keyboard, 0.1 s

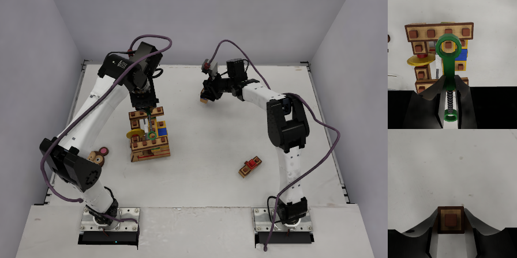R 57 879 676, -78 50 37, 43 1 90, 31. L -143 694 474, -4 91 41, 98 -5 20, 13. Camera 965, 1 87 49, 100 -1 0

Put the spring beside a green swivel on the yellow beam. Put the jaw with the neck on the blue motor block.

R> x31 L> d4 f5 w1 x13
